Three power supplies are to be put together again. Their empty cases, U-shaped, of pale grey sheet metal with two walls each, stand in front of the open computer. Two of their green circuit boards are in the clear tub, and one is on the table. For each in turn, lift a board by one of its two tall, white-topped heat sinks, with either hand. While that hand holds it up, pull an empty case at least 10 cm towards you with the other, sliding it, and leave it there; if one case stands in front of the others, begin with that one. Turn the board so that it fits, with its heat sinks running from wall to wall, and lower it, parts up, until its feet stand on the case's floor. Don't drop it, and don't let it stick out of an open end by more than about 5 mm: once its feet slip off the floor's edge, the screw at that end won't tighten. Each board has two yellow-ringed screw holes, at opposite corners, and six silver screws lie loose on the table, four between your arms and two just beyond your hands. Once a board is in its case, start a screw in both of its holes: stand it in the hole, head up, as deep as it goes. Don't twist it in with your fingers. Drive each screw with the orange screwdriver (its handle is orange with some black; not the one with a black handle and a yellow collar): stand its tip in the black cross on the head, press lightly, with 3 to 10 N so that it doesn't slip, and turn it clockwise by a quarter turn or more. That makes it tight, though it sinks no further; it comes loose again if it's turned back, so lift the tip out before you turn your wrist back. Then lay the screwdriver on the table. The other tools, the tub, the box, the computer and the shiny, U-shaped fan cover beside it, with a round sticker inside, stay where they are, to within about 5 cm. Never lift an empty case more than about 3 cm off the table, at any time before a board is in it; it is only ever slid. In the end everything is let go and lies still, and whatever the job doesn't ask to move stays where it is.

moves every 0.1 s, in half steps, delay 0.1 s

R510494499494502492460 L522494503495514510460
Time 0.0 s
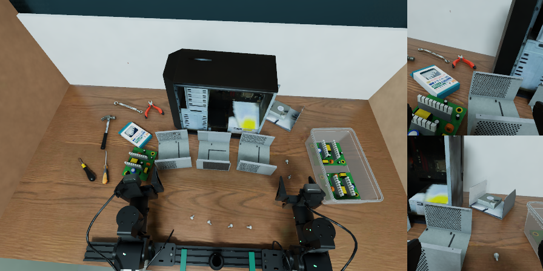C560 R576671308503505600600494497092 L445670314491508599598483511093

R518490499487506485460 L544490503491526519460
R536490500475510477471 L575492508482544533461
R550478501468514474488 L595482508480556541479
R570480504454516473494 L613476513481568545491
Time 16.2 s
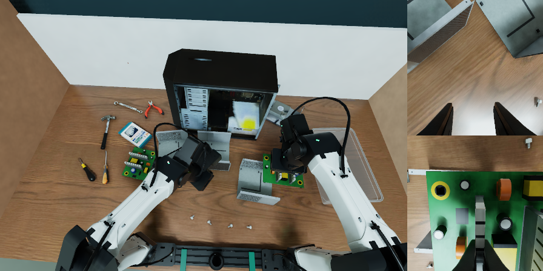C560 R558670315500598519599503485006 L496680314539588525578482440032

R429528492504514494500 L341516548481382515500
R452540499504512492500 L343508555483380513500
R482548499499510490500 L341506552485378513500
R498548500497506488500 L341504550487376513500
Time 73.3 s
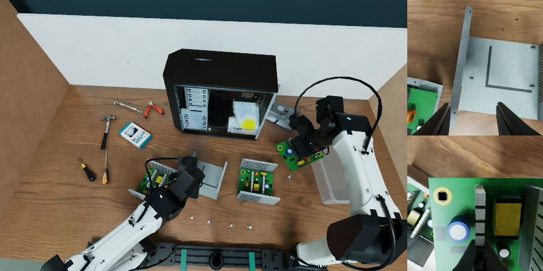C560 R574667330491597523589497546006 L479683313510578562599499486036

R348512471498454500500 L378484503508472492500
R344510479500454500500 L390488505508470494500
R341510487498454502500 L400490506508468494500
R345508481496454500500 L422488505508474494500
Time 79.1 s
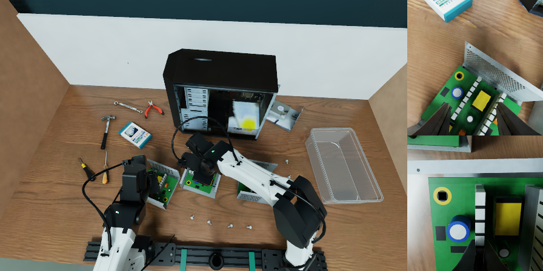C560 R495696318476597508533500595006 L447681314490572569597492522036

R519534489495500488500
R519534491495500490500
R517534491495500490500
R515530491495500490500
R510520495498500494500
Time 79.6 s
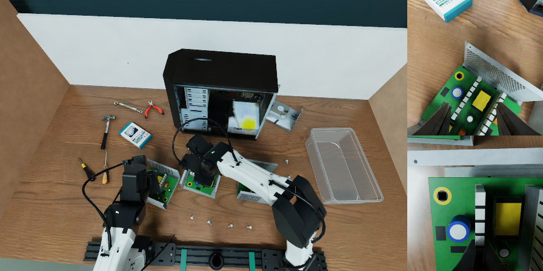C560 R496699316478597506533502594006 L447681314490572569597492522036

R506510498
hold
hold
hold
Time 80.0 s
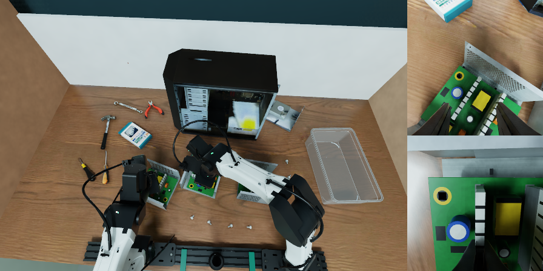C560 R497701316480598506533501594006 L447681314490572569597492522036

hold
R509506512502500498500
R517516523
R519524523502502496500
R517532517
R515530509
R510524505
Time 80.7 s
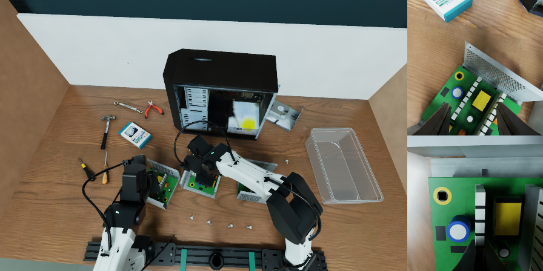C560 R498704318481598507533500594006 L447681314490572569597492522036

R502514498498500500500
R496508492498498500500
R498506496
R500504498
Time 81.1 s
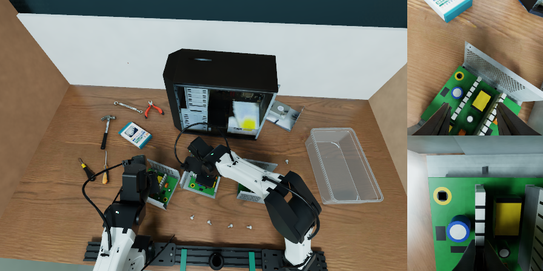C560 R498706318481598507533500594006 L447681314490572569597492522036

R500504498
R500504498
R500504498
R500504498
R500504498
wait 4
R500494498498498500500
R502486496496498498500
R498486492
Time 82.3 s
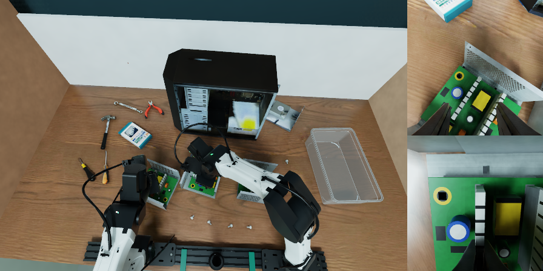C560 R499706317482598505532501595006 L447681314490572569597492522036

R490484495
R486484497
R488482499
R488484499
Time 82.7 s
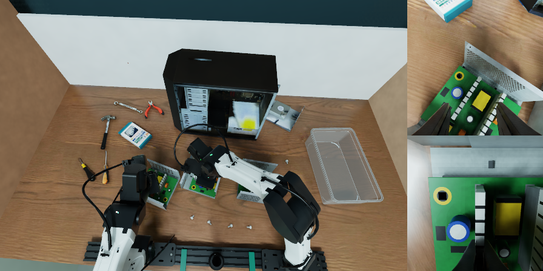C560 R499706316483598505531500595006 L447681314490572569597492522036

R490484501
R488484501
R490484501
R488484503
R490486507
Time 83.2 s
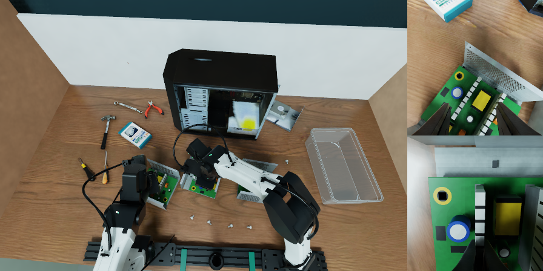C560 R499706315484599504531502595006 L447681314490572569597492522036

R492488506
R496492504
R498496502
R500496502
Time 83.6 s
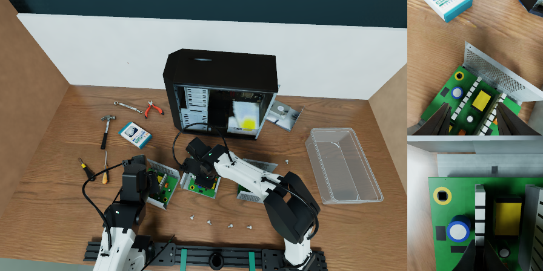C560 R498705316482598504531502595006 L447681314490572569597492522036

R500496502
R500496502
R500496502
R500496502
R500496502
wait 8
R507502514502504502500
R512504525504506502500
R509510521
R509514514
R502516498500498500500
R497516488
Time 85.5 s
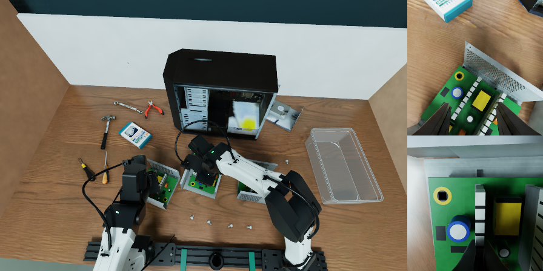C560 R498704320480598507534500594006 L447681314490572569597492522036

R499516486
R501518484498496496500
R501518484498496496500
R501518484498496496500
R503518486
R503518486
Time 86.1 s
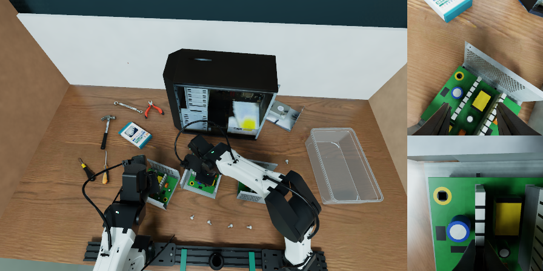C560 R497704320479598508533500594006 L447681314490572569597492522036

R505518486496498496500
R507516488496498496500
R506510494
R504508496
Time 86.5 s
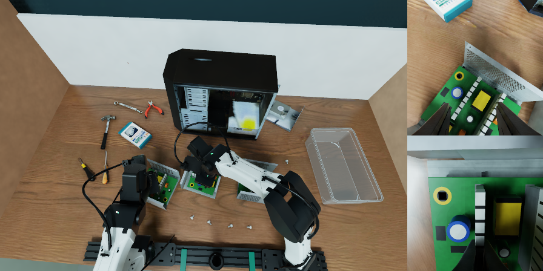C560 R498706318480598506533500594006 L447681314490572569597492522036

R502506498
R502506498
R502504500
R502504500
R502504500
R502504500
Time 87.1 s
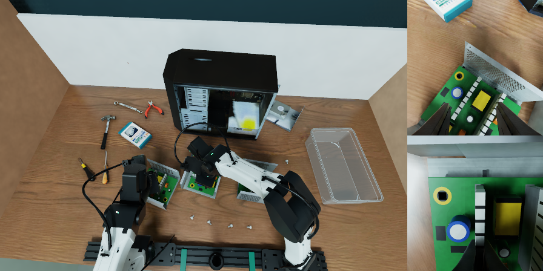C560 R498706318480598506532500595006 L447681314490572569597492522036

hold
R502504500
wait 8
R498500498
R496500494498500502500
R496500496
R496500496
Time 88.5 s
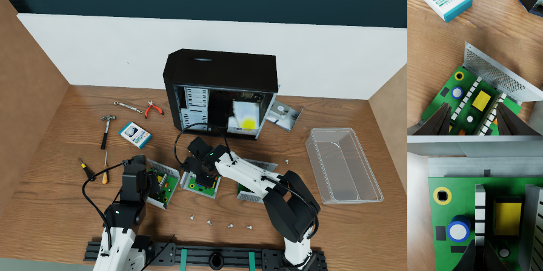C560 R498706318480598505532501595006 L447681314490572569597492522036

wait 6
R496500496498500502500
R494498496
R494498496
R494498496
R494498496
R494498496
R494498496
R494498496
R494498496
R494498496
R494498496
R494498498
R494498498
R494498498
R494498498
R496500498
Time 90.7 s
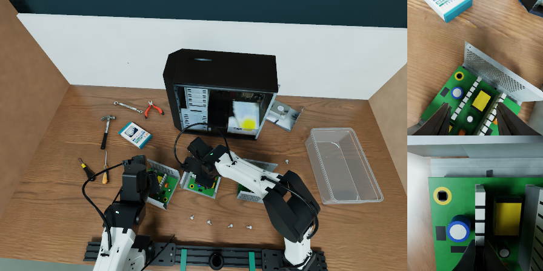C560 R497706317480598505532502595006 L447681314490572569597492522036

hold
hold
hold
R500500500500500502524
R500500500500500502524
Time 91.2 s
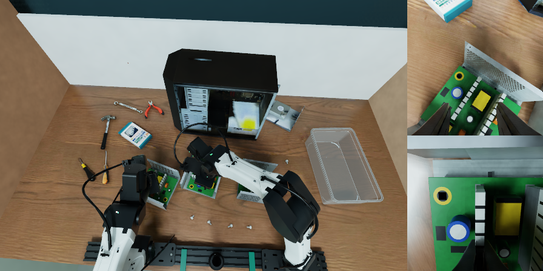C560 R496706316478598503532504595014 L447681314490572569597492522036

R504500506502500500514
R511502511504502496500
R513502513506502494500
R513502513506502494500
